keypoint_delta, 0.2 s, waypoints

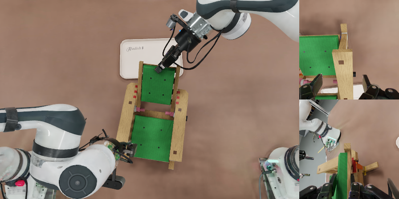R 19 764 406, -66 59 -47, 11 69 72, 26. L -125 799 149, 8 91 40, -98 0 19, 73. Camera 1034, -2 94 35, 100 2 0

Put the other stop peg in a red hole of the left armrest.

R502506509502514515497479477 L500500500496500501504500499
